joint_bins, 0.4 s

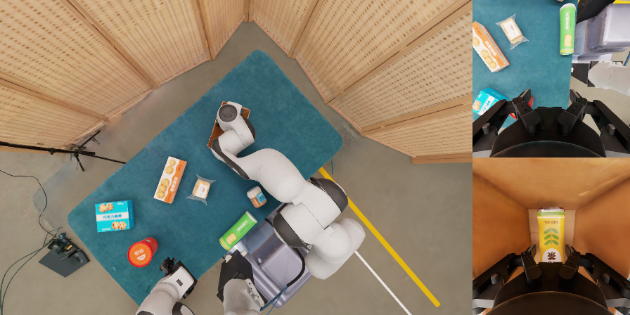R joints 2 32 -7 -108 6 140 7, 630 -299 63, -1 0 -100, -87 -50 1, 65. L joints -1 -40 0 -154 -1 112 45, 324 240 297, -3 -1 -100, -100 1 3, 85. Camera 468 -185 1191, 3 -3 -100, -68 -73 0

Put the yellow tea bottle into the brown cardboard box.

131 104 124 126 124 105 130 194 128 128 128 128 128 128 128 255
